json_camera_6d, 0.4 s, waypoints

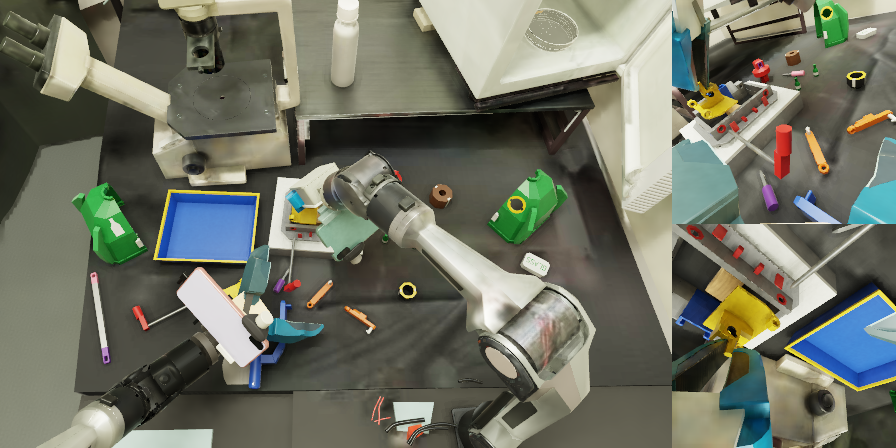R -63 -56 846, -35 5 94, -75 59 -31, 6. L -72 107 794, 67 -44 59, 58 81 -5, 11. Camera 846, 5 -45 -89
{"right": {"position": [-0.063, -0.056, 0.846], "rotation": [0.567, 0.806, 0.171, -0.747, 0.591, -0.306], "gripper": 0.006}, "left": {"position": [-0.072, 0.107, 0.794], "rotation": [0.456, -0.381, -0.804, 0.581, 0.812, -0.055], "gripper": 0.011}}

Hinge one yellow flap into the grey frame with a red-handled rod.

{"right": {"position": [-0.062, -0.058, 0.852], "rotation": [0.569, 0.805, 0.167, -0.747, 0.591, -0.306], "gripper": 0.000}, "left": {"position": [-0.074, 0.104, 0.797], "rotation": [0.464, -0.388, -0.796, 0.582, 0.811, -0.056], "gripper": 0.000}}
